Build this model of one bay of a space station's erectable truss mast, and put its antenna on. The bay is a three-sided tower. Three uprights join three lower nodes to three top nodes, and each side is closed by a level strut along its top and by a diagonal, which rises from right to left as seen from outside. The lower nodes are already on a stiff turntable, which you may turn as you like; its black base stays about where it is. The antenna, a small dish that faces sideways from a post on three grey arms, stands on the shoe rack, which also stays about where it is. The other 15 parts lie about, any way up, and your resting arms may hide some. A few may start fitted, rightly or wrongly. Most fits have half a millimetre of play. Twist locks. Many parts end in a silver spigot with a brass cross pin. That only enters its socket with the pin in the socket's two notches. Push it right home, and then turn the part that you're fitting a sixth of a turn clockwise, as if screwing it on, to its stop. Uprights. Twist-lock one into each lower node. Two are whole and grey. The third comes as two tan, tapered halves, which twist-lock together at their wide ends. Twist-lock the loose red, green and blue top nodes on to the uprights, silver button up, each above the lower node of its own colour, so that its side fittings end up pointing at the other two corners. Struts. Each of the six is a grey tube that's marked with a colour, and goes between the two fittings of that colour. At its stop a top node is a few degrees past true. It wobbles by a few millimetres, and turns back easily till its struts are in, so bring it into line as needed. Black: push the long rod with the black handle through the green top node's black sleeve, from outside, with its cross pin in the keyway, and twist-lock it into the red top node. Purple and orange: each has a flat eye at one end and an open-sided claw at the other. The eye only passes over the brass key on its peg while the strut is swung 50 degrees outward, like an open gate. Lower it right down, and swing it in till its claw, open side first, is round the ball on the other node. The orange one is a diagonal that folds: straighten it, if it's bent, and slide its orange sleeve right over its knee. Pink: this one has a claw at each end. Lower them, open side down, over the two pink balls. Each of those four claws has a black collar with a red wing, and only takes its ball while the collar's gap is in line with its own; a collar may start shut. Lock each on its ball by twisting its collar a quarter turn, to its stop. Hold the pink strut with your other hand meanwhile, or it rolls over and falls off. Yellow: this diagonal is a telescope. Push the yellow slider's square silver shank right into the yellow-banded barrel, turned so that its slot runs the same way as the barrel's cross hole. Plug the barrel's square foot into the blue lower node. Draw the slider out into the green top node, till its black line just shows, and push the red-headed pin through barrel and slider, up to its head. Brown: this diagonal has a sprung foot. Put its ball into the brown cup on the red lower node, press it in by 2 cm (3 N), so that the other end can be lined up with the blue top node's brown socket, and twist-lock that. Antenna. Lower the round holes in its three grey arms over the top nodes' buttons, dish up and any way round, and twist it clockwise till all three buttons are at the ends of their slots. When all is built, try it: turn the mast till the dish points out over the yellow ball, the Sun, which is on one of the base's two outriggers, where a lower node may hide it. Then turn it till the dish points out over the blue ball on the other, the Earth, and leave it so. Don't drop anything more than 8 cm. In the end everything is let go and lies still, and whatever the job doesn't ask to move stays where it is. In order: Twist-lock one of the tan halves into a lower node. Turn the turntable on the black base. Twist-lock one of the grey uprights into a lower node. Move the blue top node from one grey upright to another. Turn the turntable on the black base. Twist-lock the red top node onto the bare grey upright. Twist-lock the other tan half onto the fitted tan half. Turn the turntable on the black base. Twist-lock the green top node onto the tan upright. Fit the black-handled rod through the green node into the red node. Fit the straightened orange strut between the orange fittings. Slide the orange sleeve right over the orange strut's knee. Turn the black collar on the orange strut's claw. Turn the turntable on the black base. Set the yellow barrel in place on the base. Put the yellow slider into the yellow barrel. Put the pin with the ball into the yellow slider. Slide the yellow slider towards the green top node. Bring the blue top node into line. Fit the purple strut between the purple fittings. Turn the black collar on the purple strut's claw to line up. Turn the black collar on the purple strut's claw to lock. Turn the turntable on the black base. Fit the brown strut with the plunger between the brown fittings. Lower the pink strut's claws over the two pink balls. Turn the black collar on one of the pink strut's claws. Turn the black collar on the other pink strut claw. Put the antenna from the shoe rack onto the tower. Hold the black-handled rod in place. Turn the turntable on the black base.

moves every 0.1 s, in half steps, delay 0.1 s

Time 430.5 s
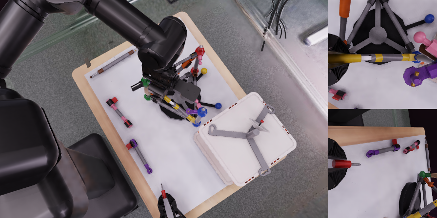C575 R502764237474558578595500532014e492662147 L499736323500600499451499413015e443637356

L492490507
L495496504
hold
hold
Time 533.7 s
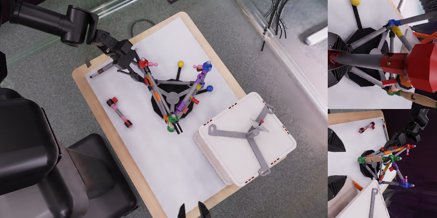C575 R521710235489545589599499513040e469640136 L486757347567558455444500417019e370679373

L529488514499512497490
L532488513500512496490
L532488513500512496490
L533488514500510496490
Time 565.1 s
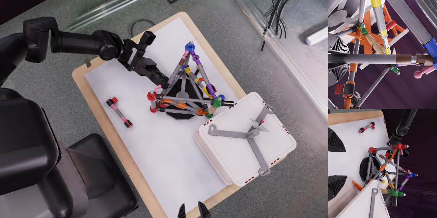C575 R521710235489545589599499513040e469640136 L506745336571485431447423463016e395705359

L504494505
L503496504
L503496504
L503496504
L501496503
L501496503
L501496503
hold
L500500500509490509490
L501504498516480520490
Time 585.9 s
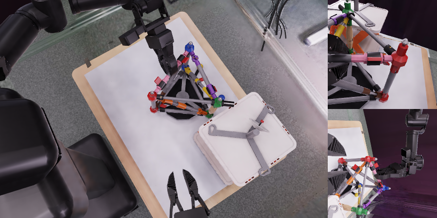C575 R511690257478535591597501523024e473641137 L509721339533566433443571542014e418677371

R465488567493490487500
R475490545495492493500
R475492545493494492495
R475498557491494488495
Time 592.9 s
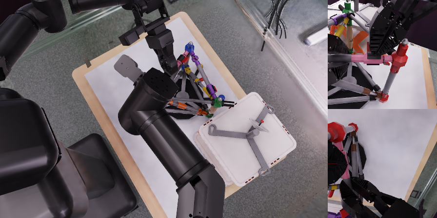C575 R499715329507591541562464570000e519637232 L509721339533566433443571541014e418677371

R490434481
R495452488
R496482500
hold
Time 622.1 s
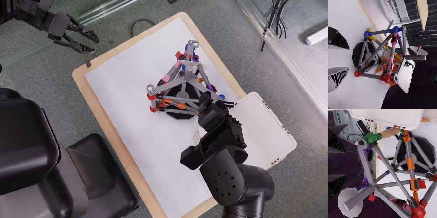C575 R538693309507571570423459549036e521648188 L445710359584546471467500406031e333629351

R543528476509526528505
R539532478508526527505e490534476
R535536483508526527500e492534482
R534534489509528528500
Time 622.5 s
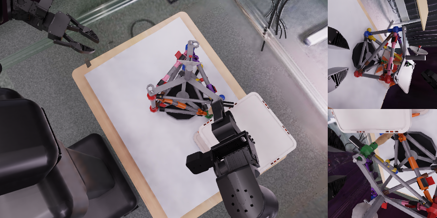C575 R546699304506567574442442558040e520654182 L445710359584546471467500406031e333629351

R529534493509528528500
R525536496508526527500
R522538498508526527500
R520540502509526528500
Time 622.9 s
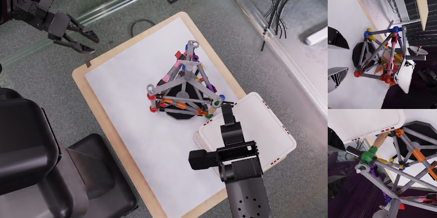C575 R551704304508563577467429562041e518658179 L445710359584546471467500406031e333629351

R513540505509524525500
R510534506506520522500
R503526506504514518500
R503516504502508508500
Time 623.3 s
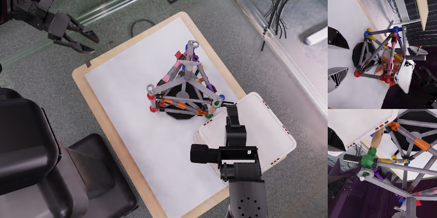C575 R554711305509560579490422561041e517662179 L445710359584546471467500406031e333629351

R503514502503508506500
R503514504502508508500
R502516505501508510500
R502514505503508511500
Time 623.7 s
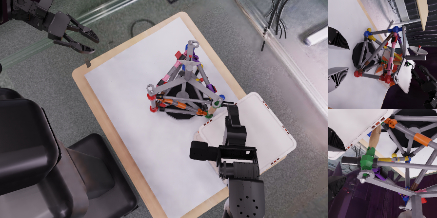C575 R555713306510559580498420560041e517664179 L445710359584546471467500406031e333629351

R503516504504508509500
R504514505502508508500
R503510504502506505500
R502506501
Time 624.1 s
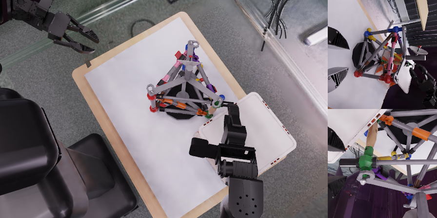C575 R555715307511558580506419558041e517665179 L445710359584546471467500406031e333629351

hold
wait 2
R501510514
R502518524
R502522526499498502500
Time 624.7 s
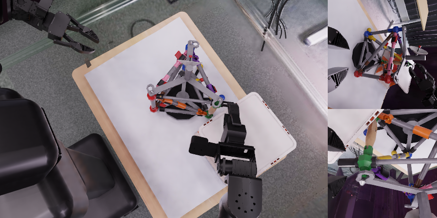C575 R555716309511558581507419558041e517666181 L445710359584546471467500406031e333629351

R505520519
R502512513
R501510510
R504512509
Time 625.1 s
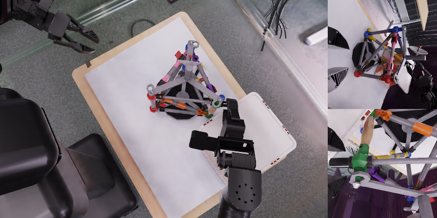C575 R555719312510558581507419558041e519668185 L445710359584546471467500406031e333629351

R504512509
R502512508
R502510508
R502510508
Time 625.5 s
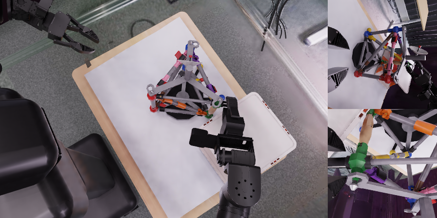C575 R555721314510558581507419558041e519669187 L445710359584546471467500406031e333629351

R503508506
R503506502500500500460
R503504499500500500460
R501504498500500500468
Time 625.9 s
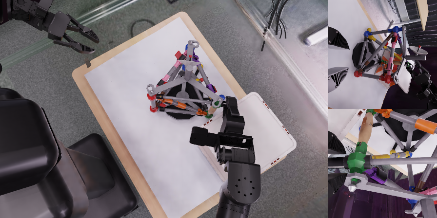C575 R556722316510558581507419558024e519669188 L445710359584546471467500406031e333629351

R500502500500500500483
R500502500500500500483
R500502500500500500483
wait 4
R501502498485500503490
R499504497470500504490
R501504498466500504490
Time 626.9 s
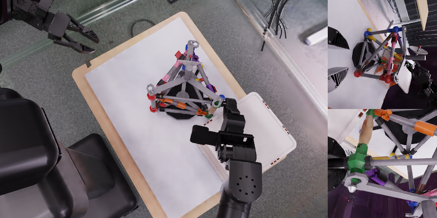C575 R556722315509564576508423563017e520668190 L445710359584546471467500406031e333629351

R501504498468500505490
R501502498483500502490
hold
hold
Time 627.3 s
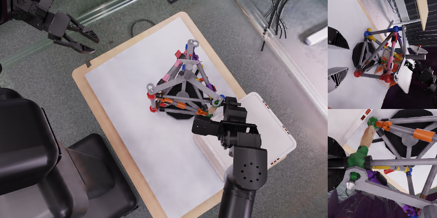C575 R556723315508576565509435575017e522665196 L445710359584546471467500406031e333629351

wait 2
R501502498498500499514
hold
R500500500500500500515
R500496504502500501508
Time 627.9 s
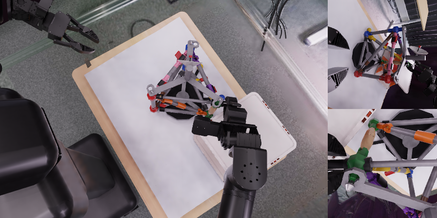C575 R556723315508577564509436576027e522665195 L445710359584546471467500406031e333629351

R498476487
R498458471
R497446464
R493446467
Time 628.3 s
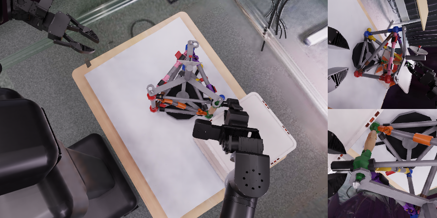C575 R556719310508577564510436576032e521664192 L445710359584546471467500406031e333629351

R495466481
R497484496
R496496503
hold
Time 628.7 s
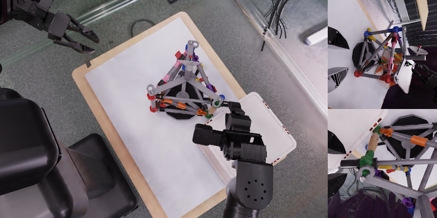C575 R555714307508576564510435576032e520661187 L445710359584546471467500406031e333629351

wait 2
R491496483502506508500 L517514482500492500500
R483496465505512516500 L537528463500482500500
R482500454505516519500 L544534442497482501500
R487502474505508512500 L524520461497490501500
R489500475505508512500 L523520463497490501500
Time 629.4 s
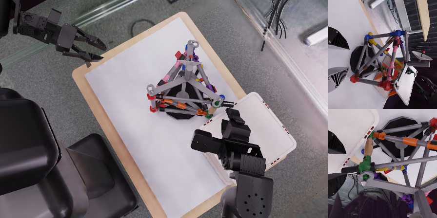C575 R552713301505575566522435572032e518661180 L451714353587546481478501402031e334632354

R483500465505512516500 L536530460499482502500
R483500456505516519500 L543534439496482503500
R486500476503508511500 L526520462497490501500
R490502474503508511500 L524518461497490501505
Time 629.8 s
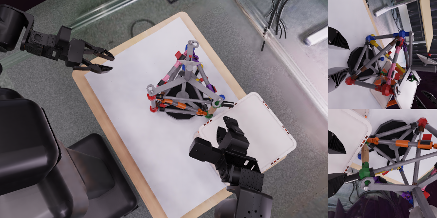C575 R549712294502573568535435568032e515661173 L458720346588547491490500400031e338639360

R483500465506512517500 L535528462499480502505
R484500455505516519500 L543532439497482501500
R490500474503508511500 L525520459497492501500
R489500475503508511500 L524520461497490501500
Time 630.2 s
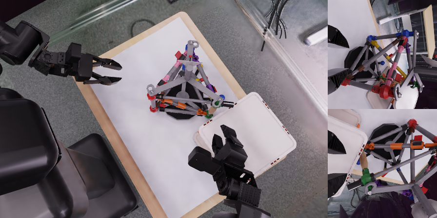C575 R546712288500571571547438562032e511659166 L464725339588548502503500400036e345650367

R483500465505512516500 L535530462500480500500
R483502456505516519500 L544534437497482501500
R490502474503510511500 L526522462497490501500
R490502474503508511500 L525522464497490501500
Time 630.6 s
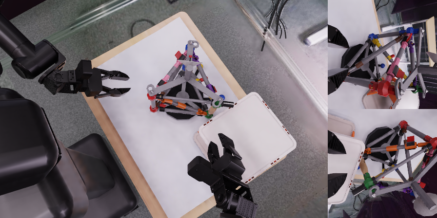C575 R543712281498568573558441556032e506657159 L471730331587548513515500401036e358666373

R483500465505512516500 L533532466501480503500
R481502455505516519500 L543536444497482501500
R487504474503508511500 L525524464497490501500
R488506473503508511500 L525524468499488502500
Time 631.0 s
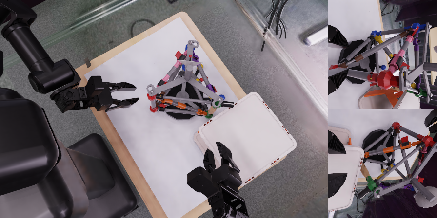C575 R540711275497565576568446549032e501655154 L477736324584549523527500404036e373683372

R484502463505512516500 L537530463501480503500
R481506453504514521500 L545534445497480501500
R485504473502508513500 L527522467498490499500
R483506465505512516500 L509508489
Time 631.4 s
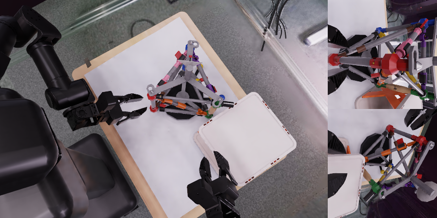C575 R537710268496562578577452542032e495652149 L484741317580550533538500408036e386696367

R475500447509518525500
R472506432506522531500 Le489510491
R470504435509522530500 Le485512489
R470504435509522530500
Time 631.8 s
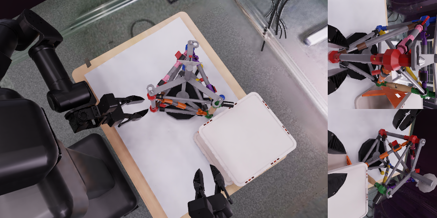C575 R532710258495556583589465529032e486647143 L484742316580550533538500408036e387698365

R471506433506522531500e449452481
R470504440507520529500e455452486
R476506448505516524500
R479506459504514518500 Le485512489
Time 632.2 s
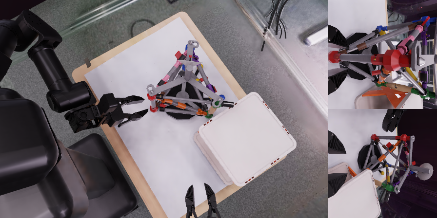C575 R527709246497550587598483513032e476639139 L484742316580550533539500408036e386699365

R486506476501508510500 Le484514489
R488504480502506508500
R489502478503506511500
R489504478501508510500
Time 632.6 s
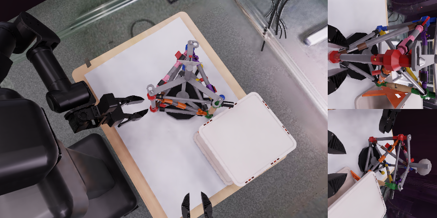C575 R524709241498547588599491507032e471636138 L484742316580550533539500408036e384700364

R492504482502506508500
R492504486501504507500
R494504485501504507500 Le486512488
R494504485501504507500 Le484514487
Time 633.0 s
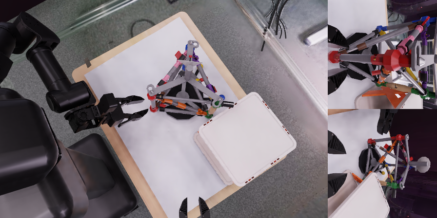C575 R523709238499546589600496503032e469634137 L485742316580550533538500408036e383700363

R494504485502504505500
R496504486500504504500
R496504491
R498504495
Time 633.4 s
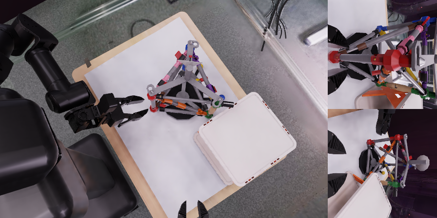C575 R522709235499545589600499501032e468634137 L484742316580550533539500408036e382701362

R498504499
R499504497
R499504497
R499504497
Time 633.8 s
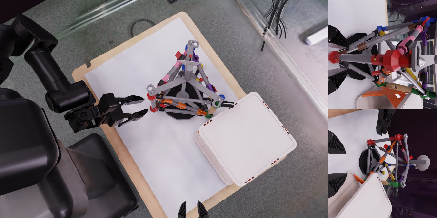C575 R522709235499545589600499501032e467633137 L484742316580550533539500408036e382701362

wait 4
L521514507502498501500
L541528516
L541528521
L530520519
